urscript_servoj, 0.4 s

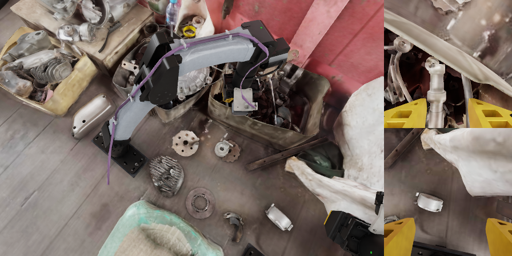R joints -5 52 64 -77 -8 -15, 187 -304 268, 43 9 -90, 21 -98 0, 56. L joints -31 130 123 -87 5 111, 359 85 157, -11 -3 -99, -63 78 4, 33. Camera -9 -28 772, 30 24 -92, 62 -78 0
servoj([-0.0903, 0.9124, 1.1206, -1.3393, -0.1310, -0.2704]) # right
rq_move(100) # right
servoj([-0.5347, 2.2731, 2.1488, -1.5227, 0.0799, 1.9331]) # left
rq_move(163) # left

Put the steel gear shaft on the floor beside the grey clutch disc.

rq_move(98) # right
servoj([-0.5374, 2.2707, 2.0685, -1.4071, 0.0854, 1.9348]) # left
rq_move(166) # left
